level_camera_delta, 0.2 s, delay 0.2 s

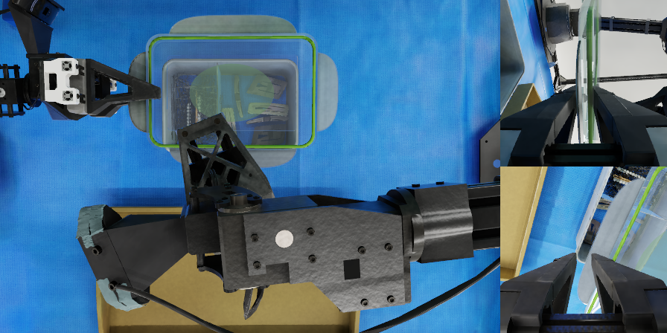R -15 471 -21, -8 99 12, -36 -14 92, 8. L -107 519 89, 100 0 1, 0 -100 -5, 9. Camera 699, 2 100 0, 100 -2 0

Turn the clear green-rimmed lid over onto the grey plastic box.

R503560454539410486492 L500501500587500501491
